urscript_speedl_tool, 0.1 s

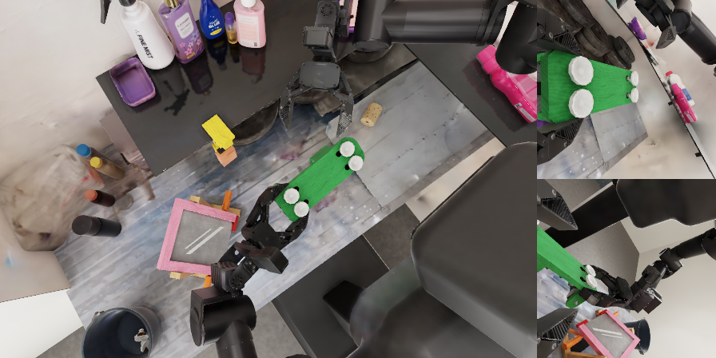R 92 636 227, -13 39 -91, -95 22 23, 103. L 69 749 124, 62 28 73, 58 45 -67, 84. Camera 950, 0 98 22, 100 0 0

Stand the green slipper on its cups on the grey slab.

speedl(in_tool([0.000, 0.000, 0.000, 0.00, 0.00, 0.00]), a=5) # right
rq_move(0) # right
speedl(in_tool([0.270, -0.157, 0.043, -0.65, 0.25, 2.53]), a=5) # left
rq_move(147) # left
